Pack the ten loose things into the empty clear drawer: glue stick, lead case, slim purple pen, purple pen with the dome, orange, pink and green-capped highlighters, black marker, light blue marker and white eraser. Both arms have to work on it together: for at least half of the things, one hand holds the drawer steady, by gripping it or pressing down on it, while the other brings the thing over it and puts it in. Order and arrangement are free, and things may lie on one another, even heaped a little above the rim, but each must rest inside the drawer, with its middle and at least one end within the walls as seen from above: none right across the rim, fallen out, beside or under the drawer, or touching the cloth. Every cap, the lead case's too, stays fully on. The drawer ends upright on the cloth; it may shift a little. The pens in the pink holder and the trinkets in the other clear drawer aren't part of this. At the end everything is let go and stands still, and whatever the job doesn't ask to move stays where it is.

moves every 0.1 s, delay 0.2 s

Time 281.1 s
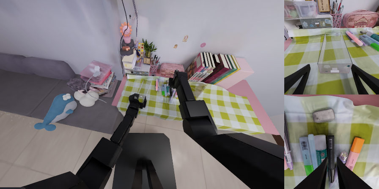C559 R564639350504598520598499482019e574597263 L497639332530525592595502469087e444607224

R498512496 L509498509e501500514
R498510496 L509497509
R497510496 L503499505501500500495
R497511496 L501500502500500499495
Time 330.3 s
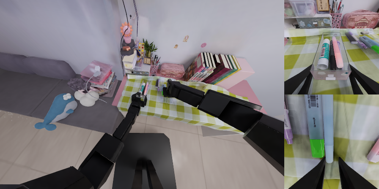C559 R552647333501600509600500490027e601572281 L500640335530525592595500469071e445607229

R513497509
R509497514
R504496520
R505498522502502498500
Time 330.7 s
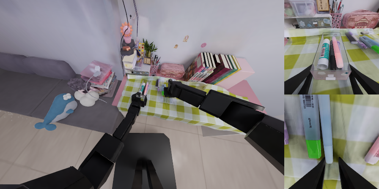C559 R553647333500600508600501491027e602572281 L500640335530525592595500469071e445607229

R508500521502503497500
R504499515
R504499515
R505499516
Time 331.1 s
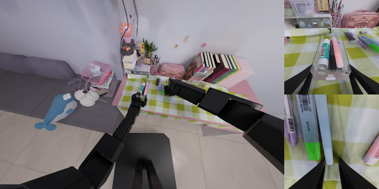C559 R555647337500600508599501490027e601571282 L500640335531525592595500468071e445607229

R505499518
R505500520502502498500
R506500521503502498500
R507500521504502498500
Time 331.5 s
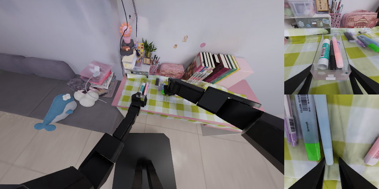C559 R554647337499600505599501489028e600571283 L500639335531525592595500468071e445607229

R500500500500500500500 B500500500
R500500500
R500498502
R500494506
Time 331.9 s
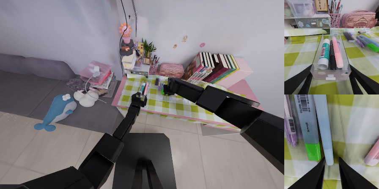C560 R552650337499600504599502490028e598574283 L498642334530525592595500469071e444610226

R500494505
R499493505
R499489505
R497484505
R496479508503497501495
R500476510503497500495
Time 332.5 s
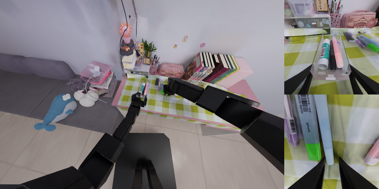C559 R552647337498600503599502489028e599570284 L500640335530525592595500469071e445607229

R504469523506495497500
R504464536509492496500
R502466535508492497500
R504472529507494497500
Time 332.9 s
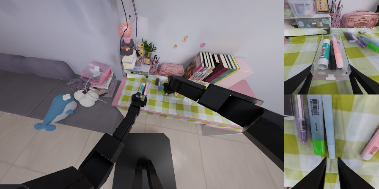C559 R552639342499600507600501495023e600567286 L500640335530525592595500469071e445607229

R504489517504497498500
R505499509
R504504505
R500505503500499500500
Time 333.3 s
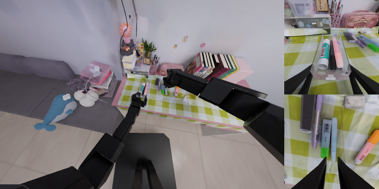C559 R552634348500599512600500500023e600563289 L500640335530525592595500469071e445607229

R500505503
R501504504
R500505502
R497504501
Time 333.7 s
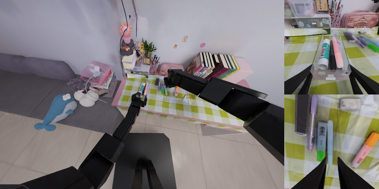C559 R554636349501599512600499500023e600563289 L500640335530525592595500469071e445607229

R495503500
R494502499
R494501499
R495501499
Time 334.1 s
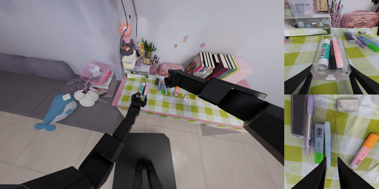C559 R555637350501599513600499500023e600564289 L500640335530525592595500469071e445607229

R494500500
R495500500
R496500500
hold
hold
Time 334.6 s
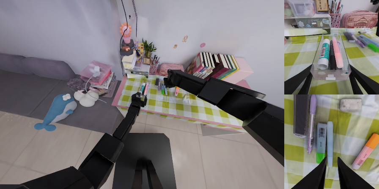C559 R553637349501599513600499500023e599564289 L500640335530525592595500469071e445607229

hold
R500502497498500501500
R499503494
R500510496
R501515497
R502514498
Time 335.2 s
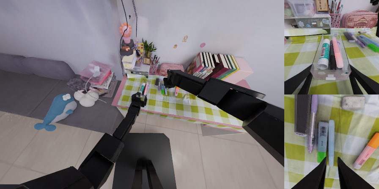C559 R553638349499599512600500501023e599564289 L500640335530525592595500469071e445607229

R502511499
R502509501
R501510500
R501510499
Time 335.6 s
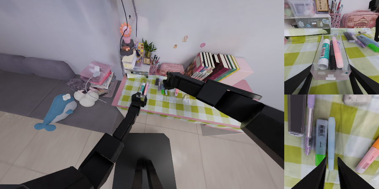C559 R553642348500599511600500501023e598566289 L500640335530525592595500469071e445607229

R502509499
R502509500
R502508500
R501505499
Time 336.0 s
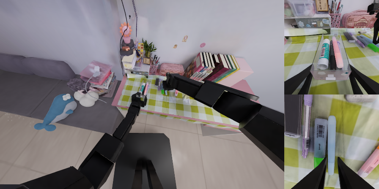C559 R553645348500599511600500501023e597567289 L500640335530525592595500469071e445607229

R501503500
R501502501499501500477
R501501500499501500477
R502500501500501500487
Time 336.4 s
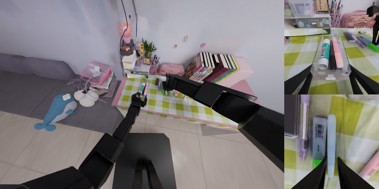C559 R553647348500599511600500501014e596568289 L500640335530525592595500469071e445607229

R501500501500501500487
R501501501500501500487
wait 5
R501493500
R502485500
R501469501
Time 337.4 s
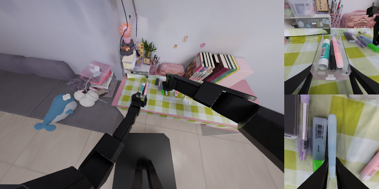C559 R553647347500599510600500500014e596568289 L500640335530525592595500469071e445607229

R498455504
R487454508504501500490
R475457512505504500490
R462475506503504501490
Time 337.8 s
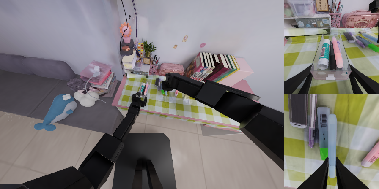C559 R550637345500600506600500496014e596566290 L500640335530525592595500469071e445607229

R452487502502503501490
R455492502502503500490
R462492505503504500490
R467493507503506499490
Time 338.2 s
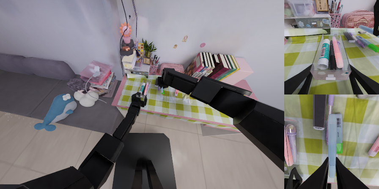C559 R535632344499600507599501489014e588566294 L500640335530525592595500469071e445607229

R468493507502506499490
R465492507502505499490
R465492508503506499490
R467492508503505499490
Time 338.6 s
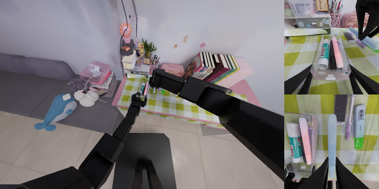C559 R522632343500600506598501479014e575568297 L500640335530525592595500469071e445607229

R466494506502506499490
R470494508503507499490
R473495508502506500490
R486494508502503500490
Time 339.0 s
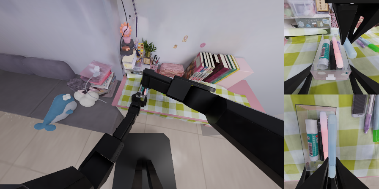C559 R508633343503600507596499472014e563569299 L500640335530525592595500469071e445607229

R496501508502502500490
R500507509502502499490
R498509506
R495507504
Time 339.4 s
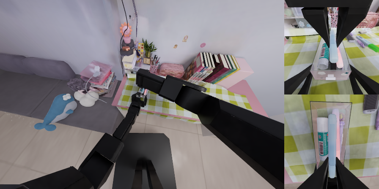C559 R504634345503600508595500469014e556570299 L500640335530525592595500469071e445607229

R498505502
R501507500
R501507501
R500508500
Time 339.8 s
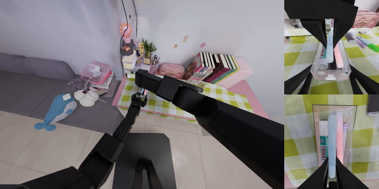C559 R503636346504600509595499469014e553570298 L500640335530525592595500469071e445607229

R500508500
R500508500
R500504501500501501514
R500502500500501501507
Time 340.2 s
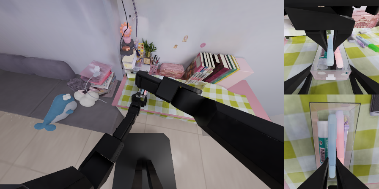C559 R503639346504600509595499469014e553572298 L500640335530525592595500469071e445607229

R500500501501501500506
hold
hold
hold
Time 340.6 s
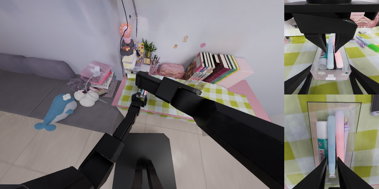C559 R503639346503600509595500468021e552572297 L500640335530525592595500469071e445607229

hold
hold
R499492500
R499485499
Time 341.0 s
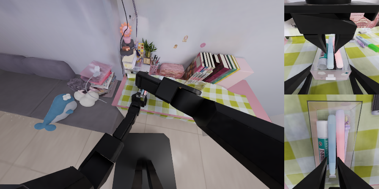C559 R503639346503600509595500468021e552572297 L500640335530525592595500469071e445607229

R512481507501497500500
R527481516503495499500
R531486518504498498500
R536489522503499498500
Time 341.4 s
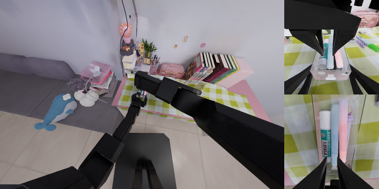C559 R502637343501600506595501470021e555572297 L500640335530525592595500469071e445607229

R532492520502496499500
R535492521503497498500
R543492524503498497494
R541493522502496498494
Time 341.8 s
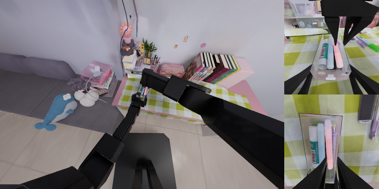C559 R514635349502600508596500473021e564570298 L500640335530525592595500469071e445607229

R538492521502497498500
R541493522502498498500
R540493521502498498500
R540493521502499498500
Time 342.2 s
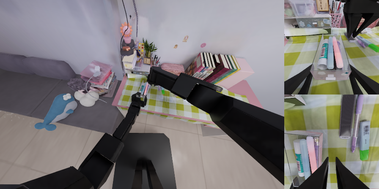C559 R525635354501600509598501480015e572567299 L500640335530525592595500469071e445607229

R538493520
R533493517501502498500
R526492515502502499500
R518497512
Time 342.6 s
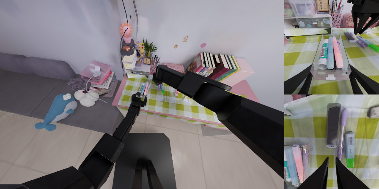C559 R535636358502600509598499483015e578565299 L500640335530525592595500469071e445607229

R513501510501502500500
R508503506
R507504504
R505504503500502500500
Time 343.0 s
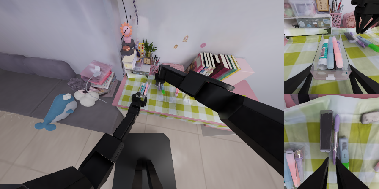C559 R539637360503599510598499482015e579565299 L500640335530525592595500469071e445607229

R504504504
R502504504499501501500
R499503502
hold
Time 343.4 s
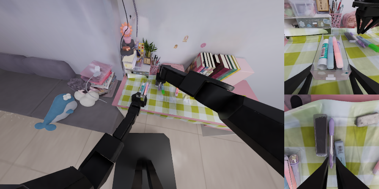C559 R541639361503599510598499480015e579565299 L500640335530525592595500469071e445607229

R500499502
R500498502
R500498502
R500498502
